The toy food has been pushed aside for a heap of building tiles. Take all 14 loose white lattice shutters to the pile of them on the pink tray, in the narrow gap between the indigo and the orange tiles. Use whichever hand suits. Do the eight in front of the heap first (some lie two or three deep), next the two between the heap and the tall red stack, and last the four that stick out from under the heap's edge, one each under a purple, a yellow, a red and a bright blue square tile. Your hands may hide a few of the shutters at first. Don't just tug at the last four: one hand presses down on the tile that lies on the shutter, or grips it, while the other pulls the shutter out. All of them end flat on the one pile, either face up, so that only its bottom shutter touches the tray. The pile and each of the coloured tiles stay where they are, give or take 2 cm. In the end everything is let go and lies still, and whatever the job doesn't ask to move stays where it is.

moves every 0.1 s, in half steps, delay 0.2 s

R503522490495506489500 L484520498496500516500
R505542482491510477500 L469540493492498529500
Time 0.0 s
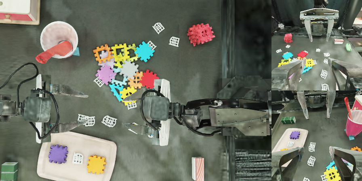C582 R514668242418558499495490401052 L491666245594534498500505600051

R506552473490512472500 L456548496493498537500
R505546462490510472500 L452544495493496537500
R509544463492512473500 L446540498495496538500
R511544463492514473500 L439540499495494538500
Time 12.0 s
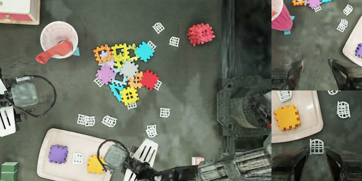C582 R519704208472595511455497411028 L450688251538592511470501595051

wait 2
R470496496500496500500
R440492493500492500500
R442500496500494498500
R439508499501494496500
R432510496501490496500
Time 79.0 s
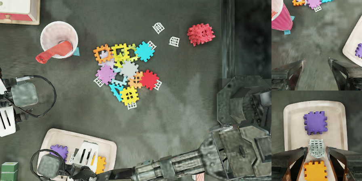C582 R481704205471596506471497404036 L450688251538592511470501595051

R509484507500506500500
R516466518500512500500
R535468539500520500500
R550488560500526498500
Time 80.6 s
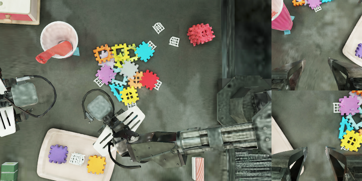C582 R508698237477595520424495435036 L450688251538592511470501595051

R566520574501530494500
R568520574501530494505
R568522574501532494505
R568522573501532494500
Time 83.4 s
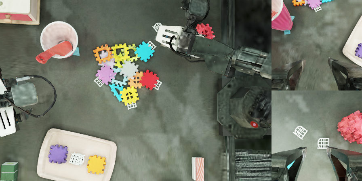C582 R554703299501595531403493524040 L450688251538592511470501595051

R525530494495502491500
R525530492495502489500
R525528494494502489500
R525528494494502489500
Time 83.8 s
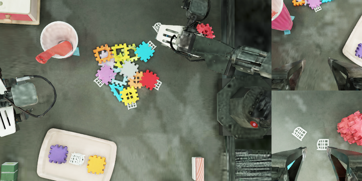C582 R555703300500595532403492524040 L450688251538592511470501595051

R521522495495502491500
R513514496497500495500
R507508497
R504504499
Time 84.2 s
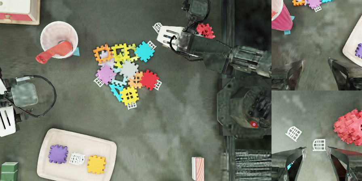C582 R557707299505595529403497525040 L450688251538592511470501595051

hold
hold
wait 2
R502506502500500500512
R504516503500500498512
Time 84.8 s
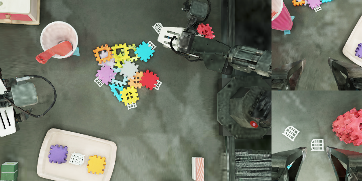C582 R558707299505596529403497525040 L450688251538592511470501595051

R504520503500500498507
R504524503
R502518502
R502514500
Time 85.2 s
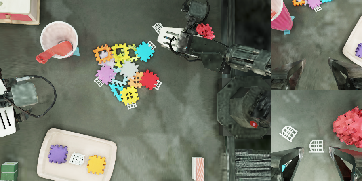C582 R558711299506596529403498525051 L450688251538592511470501595051

R502510500
R500508500
R500504500500502500495
R502504500500502500495
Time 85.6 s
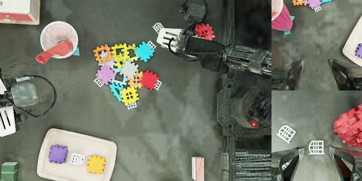C582 R558712299505596529403498525051 L450688251538592511470501595051

R502504498500502500492
R502504498500502498492
R504504499498502498492
R505504497498500498492
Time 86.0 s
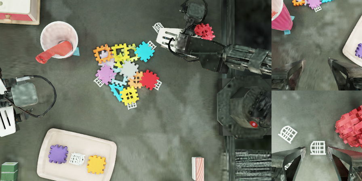C582 R558712300504595530403497525042 L450688251538592511470501595051

R507504497498502498492
R505504497498500498492
R507504497498500498492
R504502499500502498492
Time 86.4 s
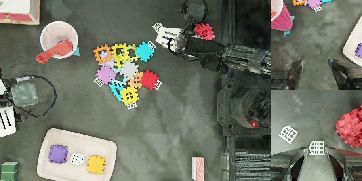C582 R557712300504595530403497525032 L450688251538592511470501595051

R507504497498500498492
R505502497498500498495
R507504497498502498495
R504494499498500498506
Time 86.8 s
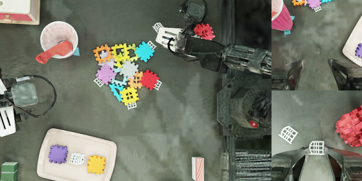C582 R557712300504595530403497525031 L450688251538592511470501595051

R507484497
R503462494
R495438495
R488446500
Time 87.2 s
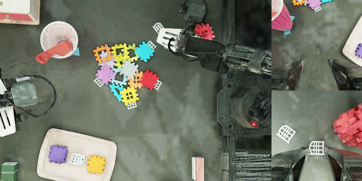C582 R559711298508596527403501525031 L450688251538592511470501595051

R481464503505500507500
R483480504505498507500
R481482505505498507500
R481482505503498507500
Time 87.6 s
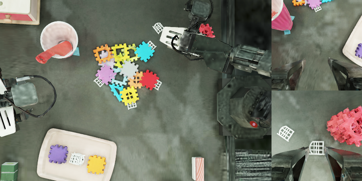C582 R560706298509596527404501526031 L450688251538592511470501595051

R483484504503498507500
R486486502503498505500
R490492501
R493496503
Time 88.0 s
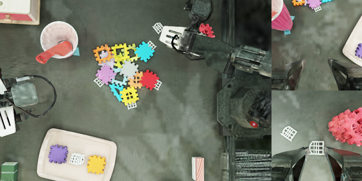C582 R559705298506596528403499526031 L450688251538592511470501595051

R498498502
hold
hold
hold
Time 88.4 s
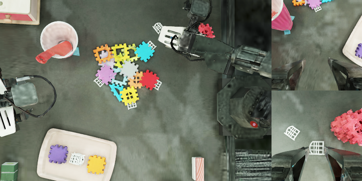C582 R558704298506596529403498525031 L450688251538592511470501595051

R481496479500492502500
R462490456500484500500
R460492452500484500500
R457494447500480500500
R455496445498476500500
R452496441498472500500
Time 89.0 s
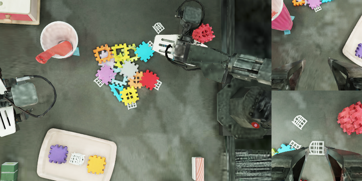C582 R552703291503595530401498516031 L450688251538592511470501595051

R449498436498470500500
R449500434500468498500
R453502437500470498500
R453506437499468496500
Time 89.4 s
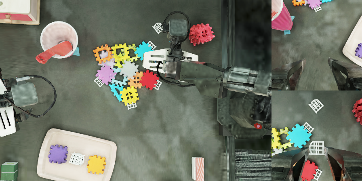C582 R542701280496595530400496499031 L450688251538592511470501595051

R453506437499468496500
R452506439499470496500
R453506437501470496500
R451506434501470496500
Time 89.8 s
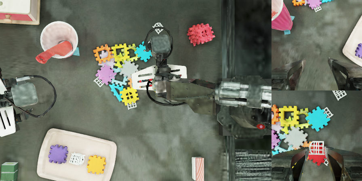C582 R533700269491595528402496480031 L450688251538592511470501595051

R453506437498470498500
R453506437498468498500
R453506437501470496500
R452504439501470496500
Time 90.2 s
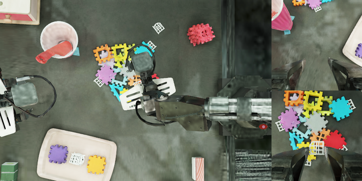C582 R523699256485595526408496460031 L450688251538592511470501595051

R453504437501470496500
R449504436500470498500
R453506437500470498500
R451506434498468498500
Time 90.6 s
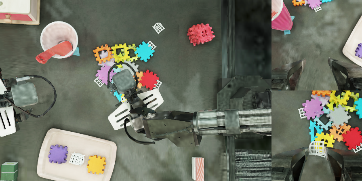C582 R514699245481595523417497444031 L450688251538592511470501595051

R449504434498468498500
R452504439500470498500
R451504436500470498500
R449504434500470498500
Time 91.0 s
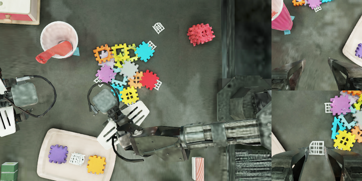C582 R506698236478595520427497431031 L450688251538592511470501595051

R451502436500470498500
R451502434500470498500
R449502432498470500500
R449502436498472500500
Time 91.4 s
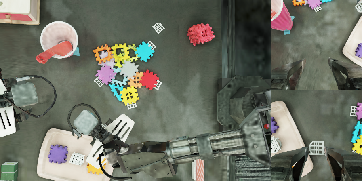C582 R498698225475595516441498419031 L450688251538592511470501595051

R449500436498470500500
R452500439500472500500
R459502446500476500500
R466502455500480500500
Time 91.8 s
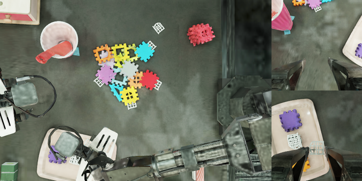C582 R488698213472596510458498409031 L450688251538592511470501595051

R473506464498484500500
R480512473498488500500
R483514479500490500500
R487512480500492500500
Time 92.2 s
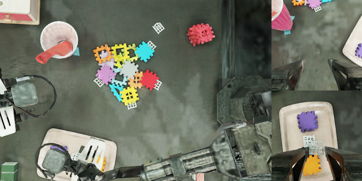C582 R484699207472596508466498406031 L450688251538592511470501595051

R488510482500492500500
R490508484498494500500
R494510489
R497512492
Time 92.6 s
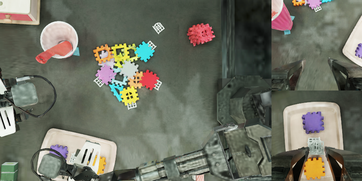C582 R482701205472596507469498405031 L450688251538592511470501595051

R497514495
R497508495
R498504498
R500504498
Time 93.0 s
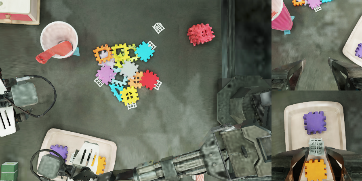C582 R482702205472596507470498405031 L450688251538592511470501595051

hold
R500504498
R501504496
hold
R500502498500498500514
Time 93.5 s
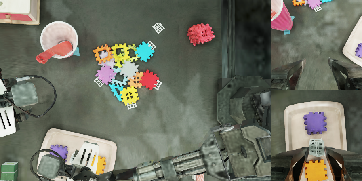C582 R482702205471596506470497405031 L450688251538592511470501595051

R502502500500498500508
hold
hold
hold
